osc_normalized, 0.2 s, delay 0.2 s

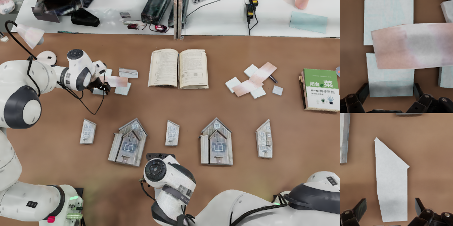R 98 63 68, 0 0 -100, 1 -100 0, 87. L 580 436 4, 0 0 -100, -10 -100 0, 83. Camera 1 4 1129, 38 2 -93, 3 -100 -1

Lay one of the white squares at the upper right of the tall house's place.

[0.000, 0.000, 0.000, 0.000, 0.000, 0.000, -1.00, -0.007, 0.002, 0.019, 0.009, 0.070, -0.001, 0.16]
